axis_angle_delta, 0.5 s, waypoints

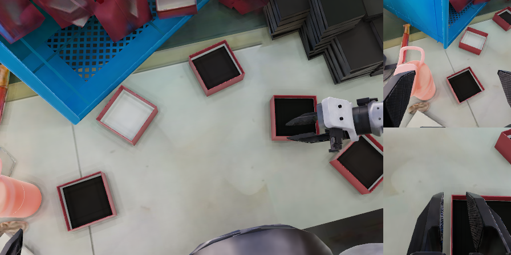R 230 -188 73, 19 82 -53, 98 -22 1, 21. L 163 281 265, 76 -30 -58, -35 -93 1, 82. Camera 111 34 714, 26 -6 -96, -23 -97 0

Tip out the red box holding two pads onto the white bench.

right position: 0.1 -1.1 -0.9; rotation: -0.31 0.04 -0.95 1.6; gripper: 2.0
left position: 0.0 0.0 0.0; rotation: 0.92 -0.16 0.36 0.1
